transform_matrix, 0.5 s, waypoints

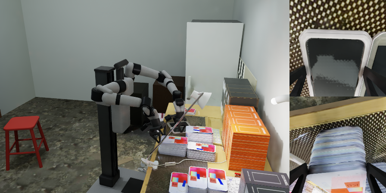R 455 -330 89, 35 -2 -94, 5 100 0, 85. L 502 -29 20, 1 0 -100, -53 85 0, 84. Base. Camera 833 -1657 863, -32 88 -34, 94 34 0
right matrix: -0.935 0.048 0.351 0.455 0.044 0.999 -0.018 -0.330 -0.351 -0.002 -0.936 0.089; gripper: 0.085
left matrix: -0.846 -0.533 0.010 0.502 -0.533 0.846 0.001 -0.029 -0.009 -0.004 -1.000 0.020; gripper: 0.084
base: 0.000 0.000 0.000

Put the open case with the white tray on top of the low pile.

right matrix: -0.938 0.050 0.343 0.424 0.046 0.999 -0.020 -0.320 -0.343 -0.003 -0.939 0.147; gripper: 0.074
left matrix: -0.875 -0.483 0.018 0.497 -0.483 0.876 0.008 0.014 -0.020 -0.002 -1.000 0.064; gripper: 0.073
base: 0.000 0.000 -0.002
